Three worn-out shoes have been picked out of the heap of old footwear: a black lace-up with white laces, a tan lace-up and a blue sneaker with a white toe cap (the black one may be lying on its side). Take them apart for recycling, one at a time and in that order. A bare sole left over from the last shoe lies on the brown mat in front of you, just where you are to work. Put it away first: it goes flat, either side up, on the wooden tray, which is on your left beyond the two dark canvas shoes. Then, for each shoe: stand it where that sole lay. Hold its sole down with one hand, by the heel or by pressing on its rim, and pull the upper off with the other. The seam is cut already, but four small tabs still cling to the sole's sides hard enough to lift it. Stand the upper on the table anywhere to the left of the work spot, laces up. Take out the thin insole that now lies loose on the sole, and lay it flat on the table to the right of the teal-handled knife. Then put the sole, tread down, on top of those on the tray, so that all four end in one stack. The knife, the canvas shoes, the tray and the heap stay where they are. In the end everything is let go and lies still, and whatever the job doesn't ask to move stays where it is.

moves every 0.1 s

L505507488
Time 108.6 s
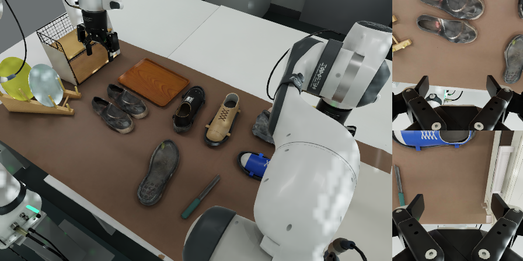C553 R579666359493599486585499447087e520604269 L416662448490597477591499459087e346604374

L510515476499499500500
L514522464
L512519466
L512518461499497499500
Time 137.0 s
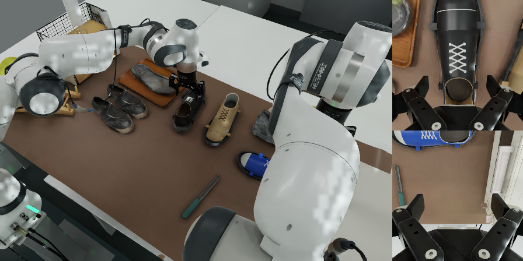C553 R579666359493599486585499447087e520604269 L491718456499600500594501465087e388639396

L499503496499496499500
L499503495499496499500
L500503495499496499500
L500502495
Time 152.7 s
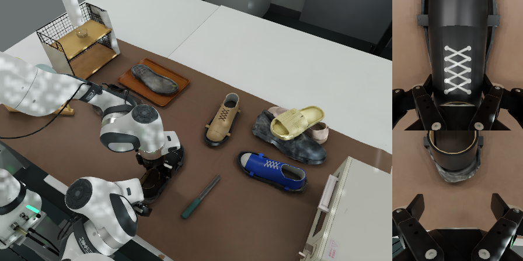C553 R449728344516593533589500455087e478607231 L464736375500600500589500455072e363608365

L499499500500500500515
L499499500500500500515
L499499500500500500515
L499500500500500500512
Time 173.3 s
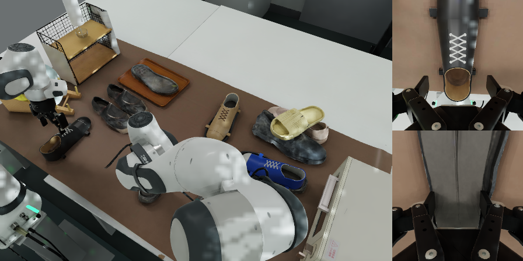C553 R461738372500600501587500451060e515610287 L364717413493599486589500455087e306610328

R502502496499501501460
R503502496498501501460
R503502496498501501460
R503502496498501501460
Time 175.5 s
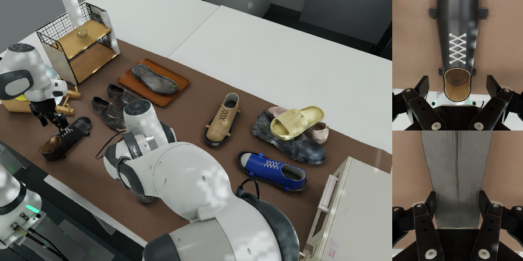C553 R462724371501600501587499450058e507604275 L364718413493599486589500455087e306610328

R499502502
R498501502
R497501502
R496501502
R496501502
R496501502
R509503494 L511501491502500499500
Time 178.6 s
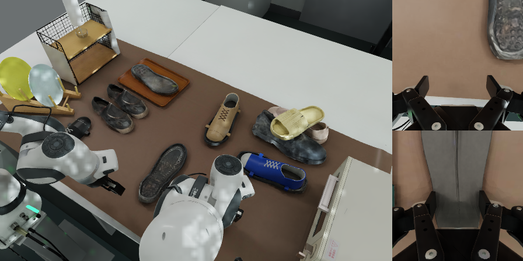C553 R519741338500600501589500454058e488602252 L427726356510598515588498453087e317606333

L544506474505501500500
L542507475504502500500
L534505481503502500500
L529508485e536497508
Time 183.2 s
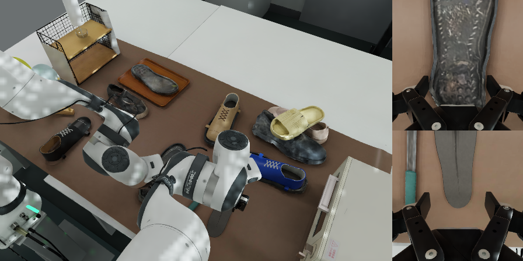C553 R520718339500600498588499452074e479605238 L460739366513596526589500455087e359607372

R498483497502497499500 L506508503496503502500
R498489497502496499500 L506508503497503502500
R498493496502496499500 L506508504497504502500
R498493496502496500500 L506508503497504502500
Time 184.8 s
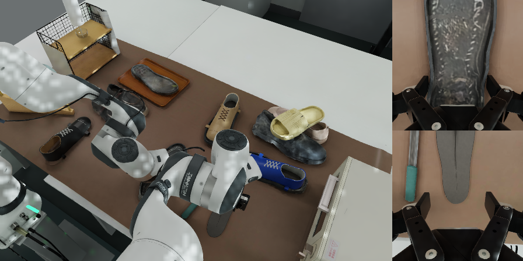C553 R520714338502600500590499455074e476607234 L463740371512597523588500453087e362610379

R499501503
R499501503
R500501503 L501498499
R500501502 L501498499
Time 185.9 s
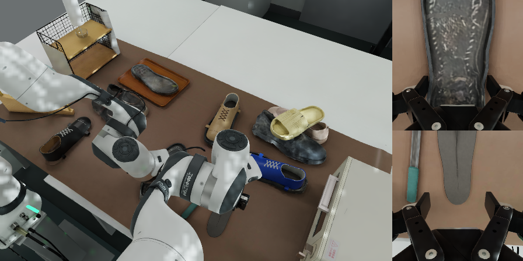C553 R520714338501600501589499455074e476607234 L464741371512597522588500452087e362610380

hold
hold
hold
hold
hold
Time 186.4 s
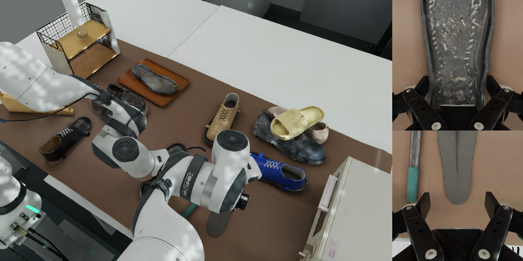C553 R520714338501600501589500455074e476607234 L464741370512597522588499452087e362610380

R501498511500492500513 L498499501501500500460
R501496520500484500513 L498499501501500500460
R502496529499478500513 L498500501501500500460
R503496533498475500500 L498501501501500500460
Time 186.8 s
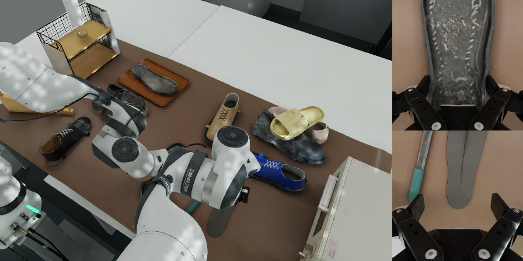C553 R519713343500600503595501469087e479606237 L464741370513597522588499452084e362610380

R505497535497474499500 L498500501501500500460
R507498535497473499500 L499500501501500500460
R508498535497473499500
R508498534498472498500
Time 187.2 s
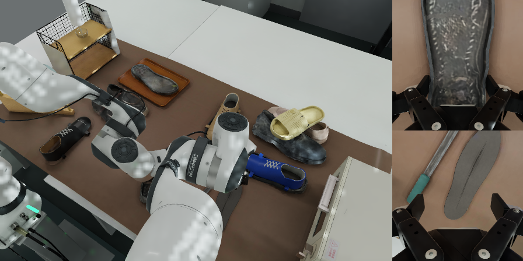C553 R519712353499600502600501496087e487602245 L464741371513597523588499452084e362610379

R509498533498472498500 L499488502
R509497532498472498500 L500477502
R509497531498474498500 L503469514500497501490
R509497530498475498500 L505465526500494501490
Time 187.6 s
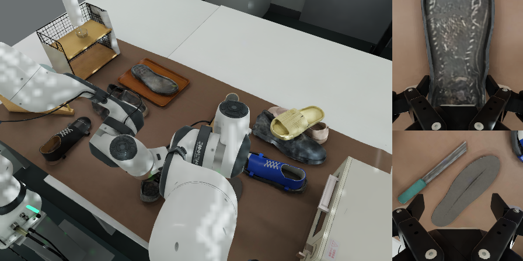C553 R520712361498600502598502520087e493601252 L464737370514596523588498453084e360609377

R508498524498480497500 L505471529500494502490
R507499521498482497500 L509478535499491502490
R507499519499483497500 L512485538497488502490
R506498519499482497500 L515489541496485502490
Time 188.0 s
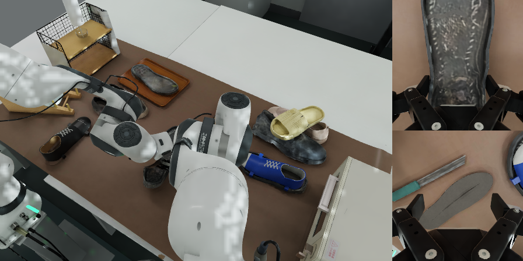C553 R521711368498600501591502541087e499601258 L466729383512595529593500462084e357607374

R506498515499486497500 L514494531495488502490
R506498515499486497500 L516499528493488502490
R506498516499485497500 L518502528493487502490
R507498517499483497500 L520504534493485502490
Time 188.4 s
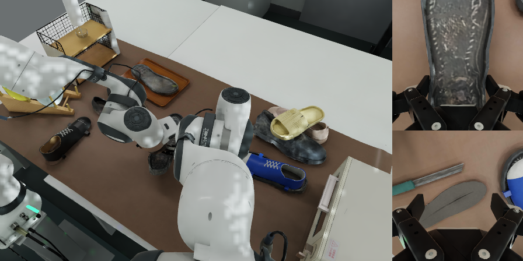C553 R521711371497600501586502552087e501601261 L469726393509595530596499473084e358608378

R506499515498487497500 L518505529494488502490
R506499515498487497500 L519507532494489502490
R506499516498485497500 L519508535494488502490
R506499517498483497500 L520508541495486502490e521524532
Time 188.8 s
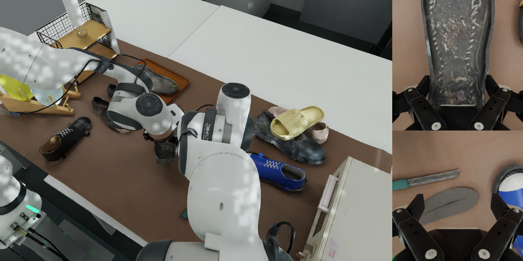C553 R522711376497600502576501564087e505601264 L473725405505596529599499487084e361612384

R506499514498486497500 L517508533495489502490e519521527
R507499514498486497500 L515509535495488502490
R507499514498485497500 L513510536495487502490
R507498515498484496500 L512510542495485502490
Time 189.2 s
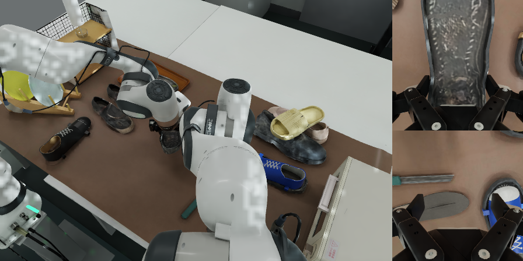C553 R522711380497600502567500575087e508602268 L476723416503596529600497500084e365615389

R506498512498487496500 L511511534495488502490
R506499513498486497500 L509513536495488502490
R506499513498485497500 L507514538495487503490
R506498515497483497500 L505513544496485503490
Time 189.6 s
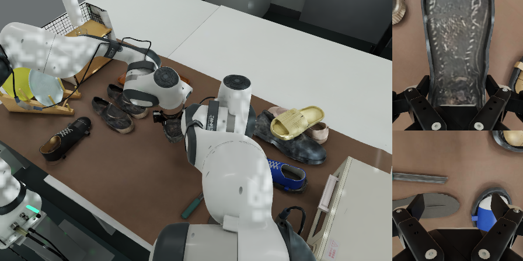C553 R523711384497600502555500583087e510603271 L478722428500596529599497513084e367618393

R506499512497487496500 L505514536496488503490
R506499517497487496500 L503514537495487503490
R506499520498486496500 L501515539495487503490
R506499524498484496500 L498515544495485503490
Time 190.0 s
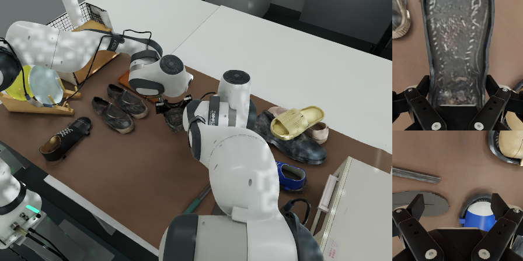C553 R523711388498600502546499589087e513604274 L478721438497596528597496524084e369621396

R506499520498487496500 L499516535495488503490
R506500521498486496500 L496517536495487503490
R506500523498485496500 L494518536495487503490
R506499525498483495500 L491517541495485503490
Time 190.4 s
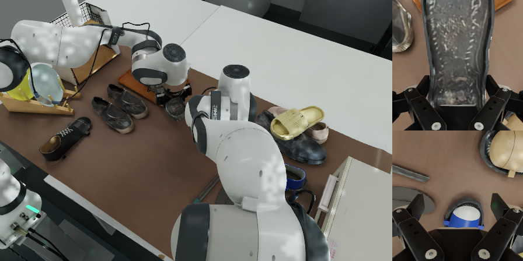C553 R524711394498600502533498594087e517606279 L476720451493596528593496537084e370625400

R505499521498487496500 L492518533494488502490
R505500521498486496500 L490518533494488502490
R506500522498485496500 L487519533493487502490e512523516
R506500523498484495500 L484519537493485502490
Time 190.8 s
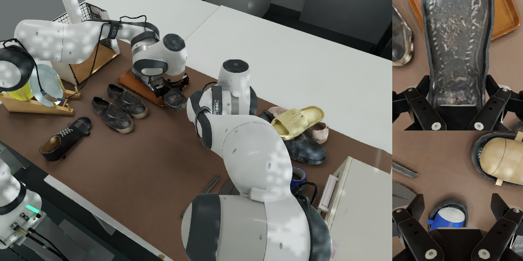C553 R525711400499600503519498598087e520609283 L474719463490595528588495548084e371628403

R505499520498487496500 L487519529493488502490
R505500520499487496500 L486520528492487502490
R505500521499485496500 L486521528492486502490
R506500523499484495500 L483521532491485502490
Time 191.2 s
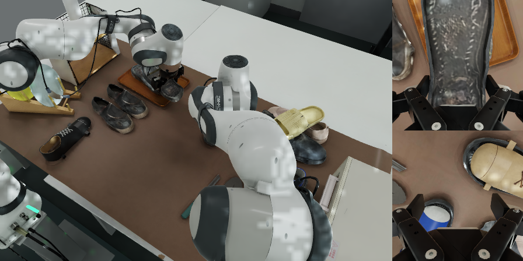C553 R526712407500600503503497600087e523612288 L468718476487595527580494560084e371631406

R505500519498487495500 L487522526491488502490
R505500520498486495500 L487523527491487501490
R505500521499485495500 L486523529491486501490
R506500523499483495500 L484523533491483501490
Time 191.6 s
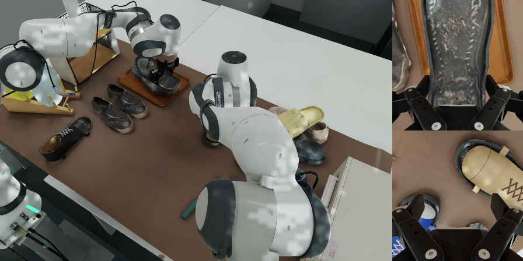C553 R526712412501600504488497599087e525615292 L463717487483595525571494570084e372635409

R506500518499488496500 L489524524492487501490
R506501520499485496500 L489529525492489500490
R506502524499482495500 L489533525492489500490
R506501521499484495500 L489533520491491501490
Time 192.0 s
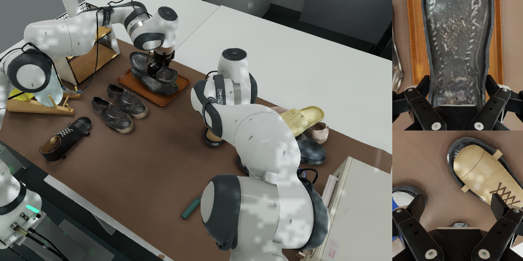C553 R527713417501600504475496597087e527618296 L459717496482596523564493577084e374640412

R505502525499481495500 L493531512491494501490
R506503529499478495500 L498529502491497501490
R506503533500475495500 L501527495492499501490
R506504535500474495500e503529529 L501525492492500501490
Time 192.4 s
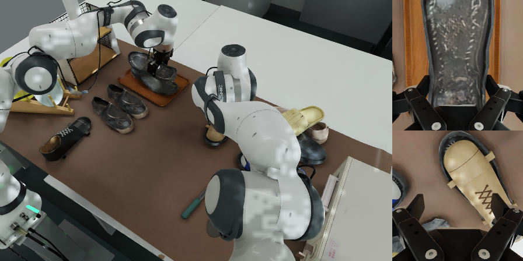C553 R527714424502600506452496588087e529624302 L458719501481596521559494580084e376645414

R507504536500474495500 L499524491492500501490
R508504536500474495500 L498524492492500502490
R509504536500474494500 L498522495493500501490
R509504536500475494500 L500517498496501501490
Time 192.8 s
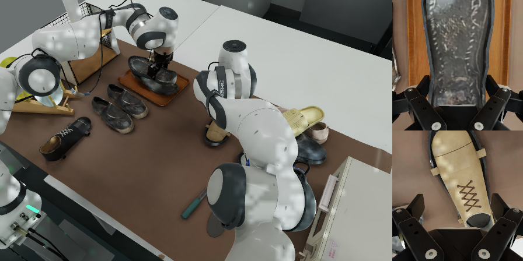C553 R528715434502600508430496571087e530632308 L457724499480597516559499581084e377647415

R508503527499482494500 L501509500
R508504525499483495500
R508503522500483495500 L500496500
R508502520500484495500 L499494499
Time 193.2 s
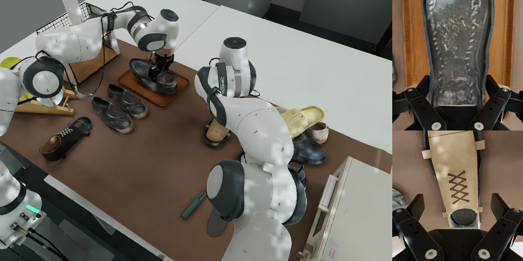C553 R528717440501600509417496556087e530639314 L458726499480597515559500581084e378650415

R508503516500489495500 L498496499
R507504513500493495500 L498498499
R506505511499495495500 L497499499
R505505509499496495500 L497499499
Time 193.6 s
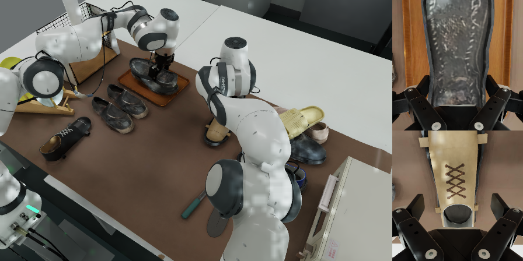C553 R529719444501600509413497548087e530643316 L458725499480597515559500581084e378650415

R506505509499496496500 L497499499
R506505508500497496500 L497499498
R507503506500498496500 L497500498
R507500504499499495500 L497500498
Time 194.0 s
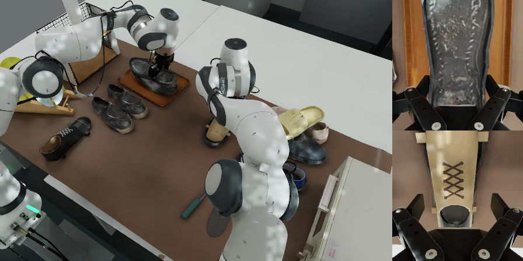C553 R529721445501600509411496546087e529646318 L458725499480597515559500580084e378649415

R506498504500500495500 L498501499
R506497503500500495500
R506497502499500495500
R506497502499500495500
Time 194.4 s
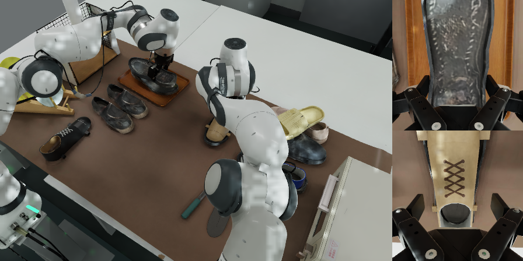C553 R529721445502600510411497545087e529646318 L457725498479597515560500580084e378649415

R504498502499500496500
R502499502
L502500501
L502500500
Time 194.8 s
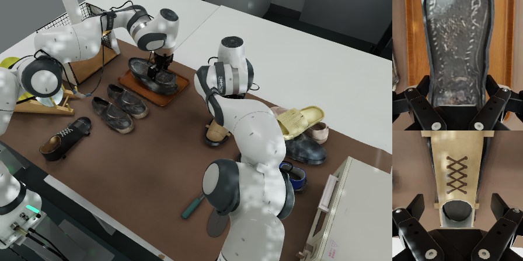C553 R531721446505599509410501545087e528648319 L457725499479597515560500580084e378649415

L502500500
hold
hold
hold
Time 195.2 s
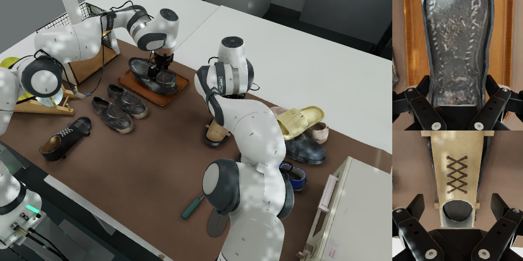C553 R531721446505599509411501545087e528648319 L457725499479597516560500580084e378649415

hold
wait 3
R502511499 L501508499
R504522499 L501517499
R504530500 L500523500
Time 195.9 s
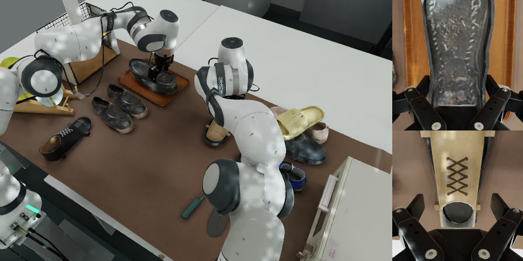C553 R531722446505600508411501545087e528648319 L458726499480597515559500581084e377649415

R503533501 L500525501
R502530503 L500523502
R502520502 L500517504
R502515502 L501511504
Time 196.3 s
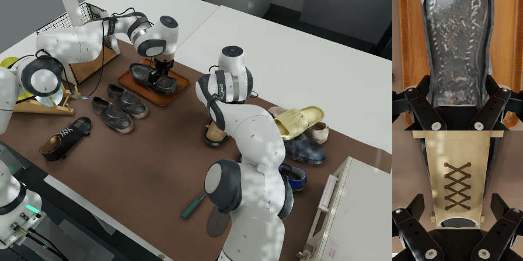C553 R531731446505600507411501545087e529652321 L457732497480597514559500581084e377649416

R503511502 L501506505
R503511502 L501505505
R503512502 L501505505
R502513502 L501505505
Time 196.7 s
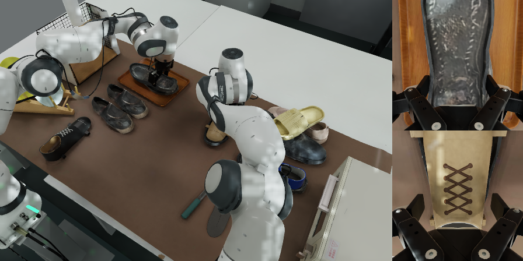C553 R531733446504600507411501545087e529653321 L457732497480597514559500581084e377649416

R502514502 L501505505
R502513502 L501505505
R502510502 L501504505
R502507501 L501503505
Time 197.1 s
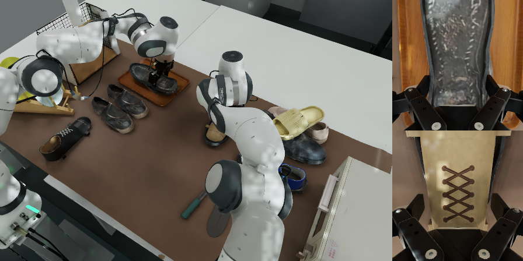C553 R531736447504600507411500545087e530654322 L457733497480597514559500581084e377649416

R502504501 L501502505
R502503501 L501502505
R502502501 L501502505
R502502501 L501502505
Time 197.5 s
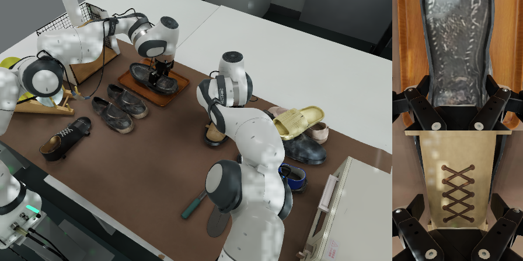C553 R532737447504600508411500545087e530655322 L457733498480597514559501581084e377650416

R501502500 L500502504
L500502504
L500502504
R500498498 L500502503
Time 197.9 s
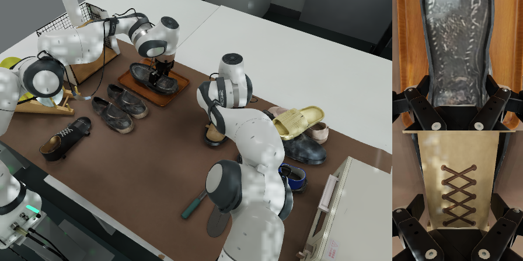C553 R532738447505600509411500545087e530655322 L458733498479597514559501581084e377650416

R500496498 L500502503
R500496499 L500502503
R500498499 L500502503
L500502503
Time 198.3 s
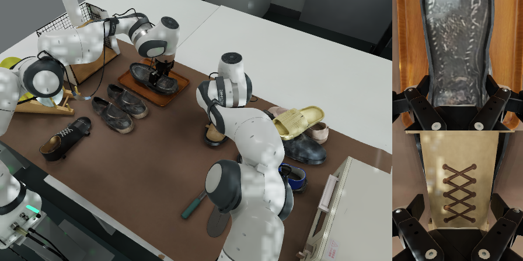C553 R532737447506599509411501545087e530654321 L458733498479597515559501581084e377650416

L500502503
L500502503
L500502503
L500502503
L500502503
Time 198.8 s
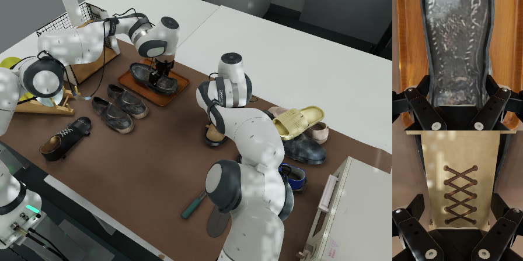C553 R532737447506599509411501545087e530654321 L458733498479597515559500581084e377650416

R499500500500501501460 L500502503500500500514
R499500500500501501460 L500502503
R499500500500500501460 L500502503
R500501499500500501460 L500502503
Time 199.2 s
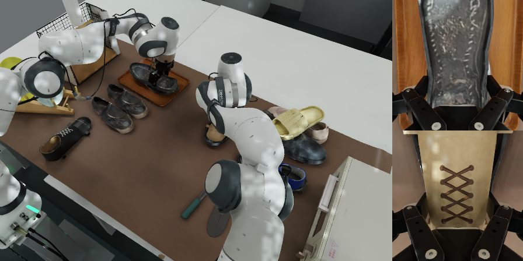C553 R532737447506599509411501546073e530653321 L457734499479597515559500581087e378651416

R500501499500500501460
R500501499500500501460 L502498499
L501498499
L501498499
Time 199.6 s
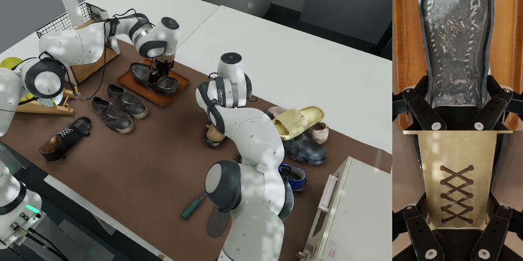C553 R532737447506599509411501546073e530653321 L457734499479597515559500581087e378652416

L501499498
L501499498
L501499498
L501499498
L501499498
L501488498
L501478498
